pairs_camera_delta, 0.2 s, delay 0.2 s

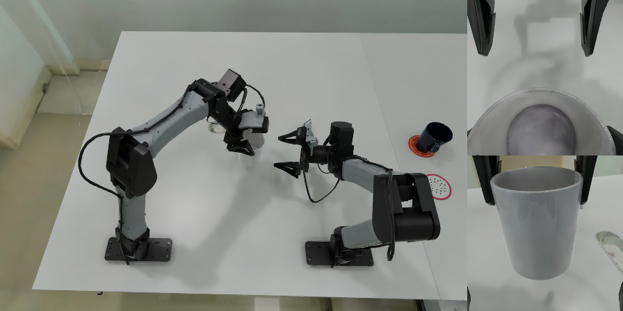R 147 -12 862, -96 -8 26, 20 -84 50, 98. L 59 -44 837, 62 51 60, -20 84 -51, 80. Camera 899, 0 -50 -87

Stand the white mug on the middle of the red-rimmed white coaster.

R: position x=-43 y=-2 z=+8 rotation rx=-0.1 ry=+0.1 rz=+0.0 grip=+1 | L: position x=+0 y=+0 z=+0 grip=-7
